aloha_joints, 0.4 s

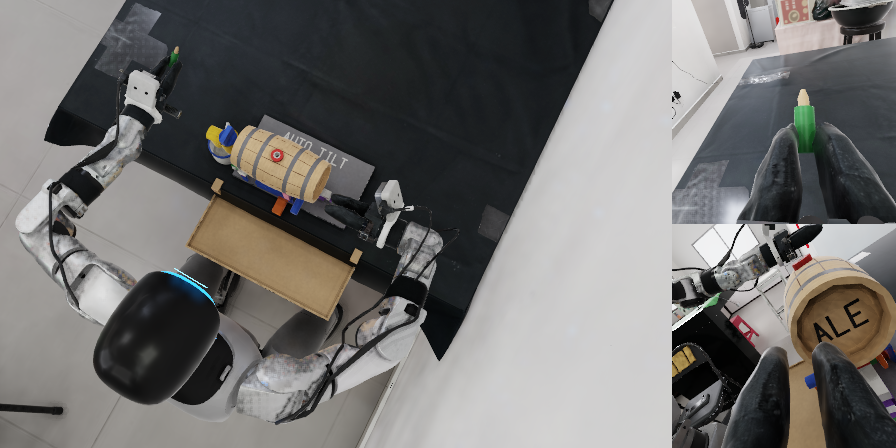R joints -58 -45 50 44 67 19 84, 307 -60 148, -6 100 -6, 83 2 -56, 15. L joints -15 63 -17 7 -58 -6 14, 383 314 170, 99 9 -11, 7 -99 -13, 11. Camera 101 -177 1220, 16 9 -98, 49 -87 0
[-0.254, 1.108, -0.299, 0.122, -1.019, -0.100, 0.242, 0.14, -1.018, -0.793, 0.875, 0.762, 1.170, 0.324, 1.473, 0.20]

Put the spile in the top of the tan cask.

[-0.250, 1.108, -0.300, 0.198, -0.807, -0.392, 0.072, 0.00, -1.018, -0.793, 0.875, 0.762, 1.170, 0.324, 1.473, 0.19]
